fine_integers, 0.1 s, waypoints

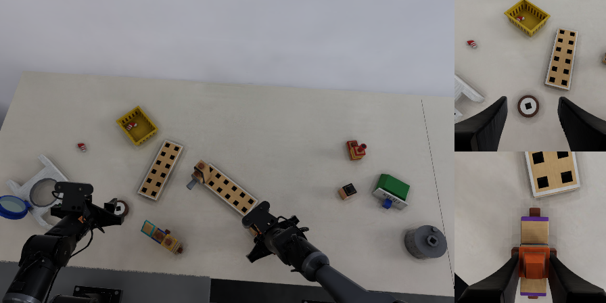R 205 -138 53, 17 17 -97, 67 -74 -1, 31. L 249 287 171, 62 -3 -78, -8 -100 -2, 57. Camera 71 -36 966, 39 2 -92, 6 -100 0
20464,-13782,5317,-28194,-10855,-3386,3057,24878,28712,17100,29623,-1261,10292,5704

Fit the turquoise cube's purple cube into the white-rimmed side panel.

19679,-11554,8153,-28125,-5526,-2332,0,25326,25129,17860,29179,-6873,10550,5588
